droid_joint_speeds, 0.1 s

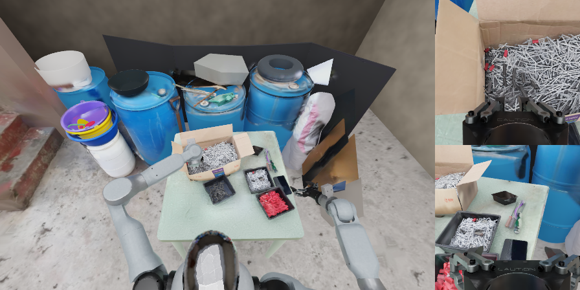R joints -97 10 72 99 67 -35 -26, 541 -444 192, 76 30 -58, 39 -92 3, 101. L joints 129 57 -104 -83 -166 20 -71, 654 158 193, 45 7 -89, 28 -96 7, 24. Camera -58 -20 1184, 66 4 -75, 6 -100 0

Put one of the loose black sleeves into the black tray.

[0.00, 0.00, 0.00, 0.00, 0.00, 0.00, 0.00, 0.00, 0.67, 0.67, -0.66, 1.09, 0.01, 0.04, -0.63, 0.77]
